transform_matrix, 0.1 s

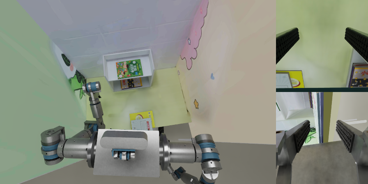R 60 -138 14, 81 57 -15, -17 -2 -99, 49. L 346 310 160, -1 0 -100, 99 17 -1, 81. Camera 55 -48 1349, 32 2 -95, 4 -100 -1
right matrix: 0.566 -0.171 0.806 0.060 -0.821 -0.023 0.571 -0.138 -0.079 -0.985 -0.153 0.014; gripper: 0.049
left matrix: -0.172 0.985 -0.012 0.346 0.985 0.172 -0.004 0.310 -0.002 -0.012 -1.000 0.160; gripper: 0.081

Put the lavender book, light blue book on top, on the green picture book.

right matrix: 0.566 -0.170 0.807 0.078 -0.822 -0.032 0.569 -0.126 -0.071 -0.985 -0.158 0.014
left gripper: 0.080
